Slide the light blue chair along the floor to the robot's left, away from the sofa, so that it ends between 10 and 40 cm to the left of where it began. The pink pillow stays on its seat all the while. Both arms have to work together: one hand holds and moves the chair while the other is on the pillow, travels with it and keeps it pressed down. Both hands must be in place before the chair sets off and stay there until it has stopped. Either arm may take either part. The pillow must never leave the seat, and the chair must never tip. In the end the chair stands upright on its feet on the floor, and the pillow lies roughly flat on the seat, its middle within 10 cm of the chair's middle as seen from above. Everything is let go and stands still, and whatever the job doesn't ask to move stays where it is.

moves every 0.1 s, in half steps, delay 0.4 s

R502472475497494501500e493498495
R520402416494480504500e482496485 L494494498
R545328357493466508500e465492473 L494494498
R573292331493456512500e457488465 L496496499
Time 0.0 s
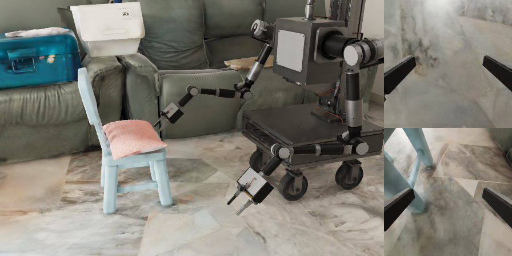C520 R446699780429566476468500595082e580662833 L538714588433570474468504595082e674665632 E500548

R590310356496456516500e462488469 L498496499
R570376410498470512500e477492481 L498494499
R531452467499488504500e492496493
R506492494
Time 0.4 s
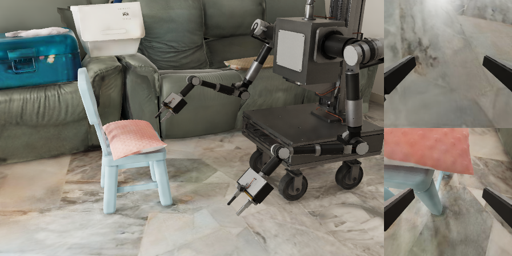C520 R455669755434563458448503586082e575660829 L538715588433570474468504595082e674665632 E500548

hold
hold
hold
L493504508e496500501
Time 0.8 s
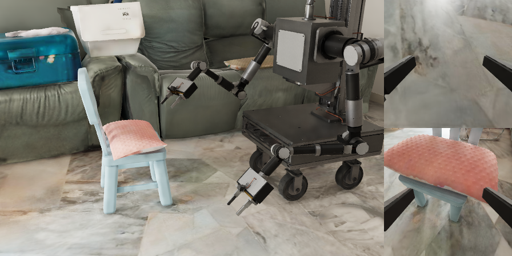C520 R463653743438559449437501578082e570659825 L538714588433570474468504595082e674665632 E500548

L480512531504500499500e483500500
L462522565510502497500e468502499
L444526597512504496500e451500500
L431528622514504497500e438500501
L424528641512504496500e427496503
L424524651510504495500e418494504
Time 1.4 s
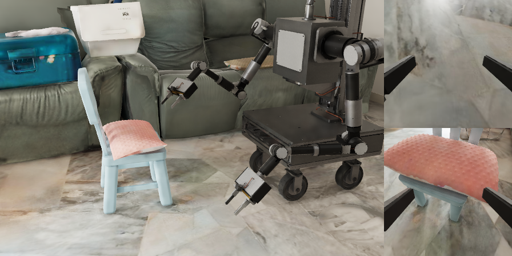C520 R463653743438559449437501578082e570659825 L535716592433570476468502595082e672665632 E500548

L424516658506506494500e411488504
L429510655501506496500e407484505
L434500648497504501500e406478507
L443494635492504504500e409474510
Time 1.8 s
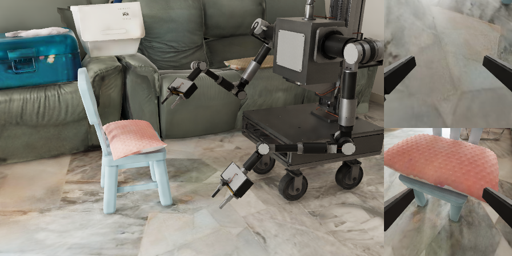C520 R464653743438559449437501578082e570659825 L519723623436575485469493595082e657664632 E500548

L447486619489504507500e411470511
L451480599487504508500e415468512
L454474579485504512500e423466513
L458470564486502516500e434466512
